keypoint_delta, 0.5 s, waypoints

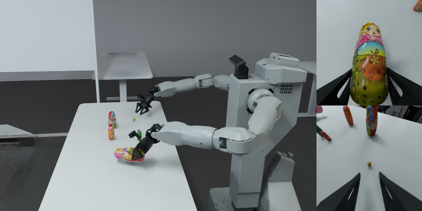R -146 856 2193, -56 61 -57, -71 1 71, 48. L -123 845 1520, -57 79 22, 35 0 94, 71. Base. Camera 911, 0 34 94, 100 0 0

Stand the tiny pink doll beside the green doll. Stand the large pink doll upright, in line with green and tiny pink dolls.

R500500500503500496497500503 L520500519496499475515499557 B500500501
